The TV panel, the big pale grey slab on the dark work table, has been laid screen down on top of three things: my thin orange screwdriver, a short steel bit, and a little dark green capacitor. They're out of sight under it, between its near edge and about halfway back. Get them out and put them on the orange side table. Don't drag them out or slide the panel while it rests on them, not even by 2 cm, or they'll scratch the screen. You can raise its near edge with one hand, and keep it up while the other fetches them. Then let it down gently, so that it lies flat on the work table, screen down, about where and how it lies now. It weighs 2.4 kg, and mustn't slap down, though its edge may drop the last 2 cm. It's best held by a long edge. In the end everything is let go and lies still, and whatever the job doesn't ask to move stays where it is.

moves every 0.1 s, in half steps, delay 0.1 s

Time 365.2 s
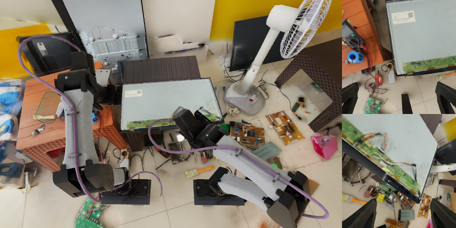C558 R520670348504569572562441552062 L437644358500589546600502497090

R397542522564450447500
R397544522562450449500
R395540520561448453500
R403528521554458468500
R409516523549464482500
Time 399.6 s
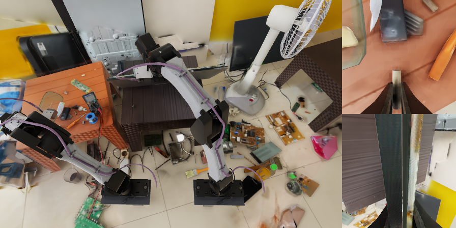C558 R484647393495583556489444582018 L353705356509587548599498485009

R493494509 L494504496
R493494509 L494502498
R493494509 L496500498
R495494508 L496502498
R495494508
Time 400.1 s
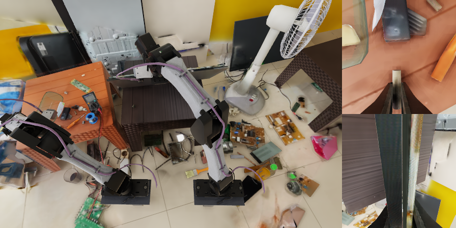C558 R484647393495583556489444582018 L353705356508587549599498486009

R493494509
R493494509
R493494509
R493494509
R493494509 L498500498498500502524
R495494508 L498500498498500502524
R495494508 L500500498498500500519
R495494508
R495494508
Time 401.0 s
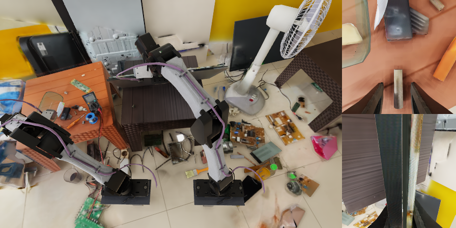C558 R484647393495583556489444582018 L352706356507587549599499487031

R495494508
R495494508 L504480500
R495494508 L504460500
R495494508 L524440502500502500500
R493494509 L545420509504502500500
R495494508 L588410518512506499510
R493494509 L626408525520508499510
R493494509 L657420532526512496506
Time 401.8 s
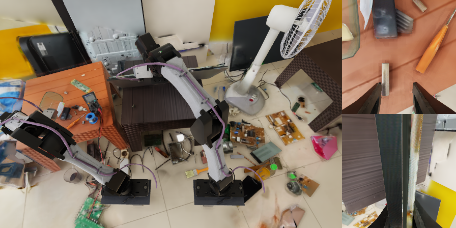C558 R484647393495583556489444582018 L359700354508588546599498487038

R493494509 L662430542532514498500
R495494508 L658436546536514497500
R495494508 L654438549540516497500
R495494508 L652438553542516495500
R495494508 L651440555544516495500
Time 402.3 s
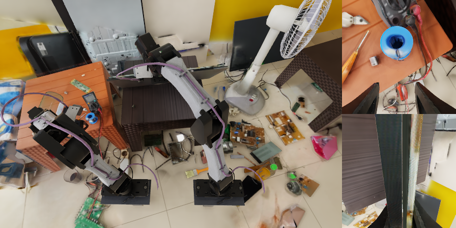C558 R484647393495583556489444582018 L393693356516583553597496478041

R495494508 L648458571542514493500
R495494508 L643474584541514491500
R495494508 L636492598539512491500
R495494508 L628500605539508491500
R495494508 L610498604538504493500
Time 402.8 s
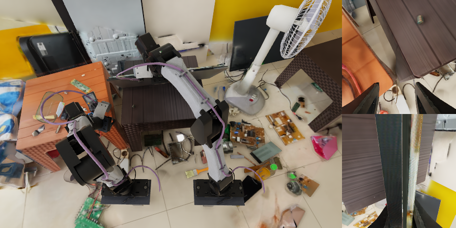C558 R484647393495583556489444582018 L421695364525575561594496467041

R495494508 L592494605536500497500
R494494506 L555490594530496498500
R494494506 L532490580524494498500
R494494506 L510478557522494500500
R494494506 L501472540518496501500
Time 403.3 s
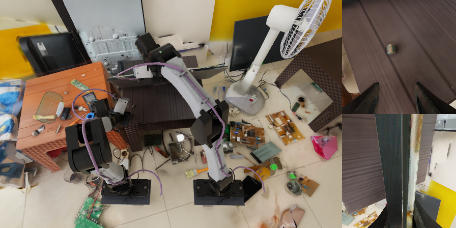C558 R484647393495583556489444582018 L441702377530568567592497462041

R494494506 L502470528516500501500
R494494506 L507474519512502499500
R494494506 L509476517512504499500
R495494508 L511478515510504497500
R495494508 L509480513510504499500
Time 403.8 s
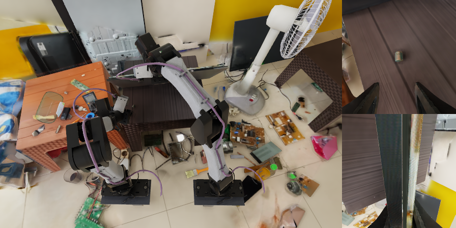C558 R484647393495583556489444582018 L440701381526566571594499466041

R495494508 L507484510508504497500
R493494509 L507486508506504498500
R495494508 L504488504
R495494508 L502492504
R495494508 L500492502
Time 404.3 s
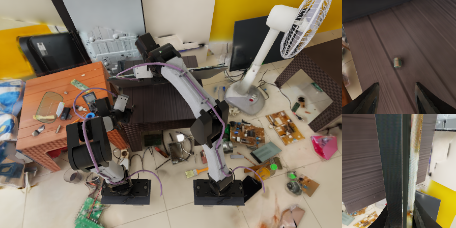C558 R484647393495583556489444582018 L441700382528563572593499464041

R493494509 L500494502
R492494507 L498494502
R494494506 L498494502
R494494506 L498494502
R493494509 L498494502
R493494509 L498496502
R495494508
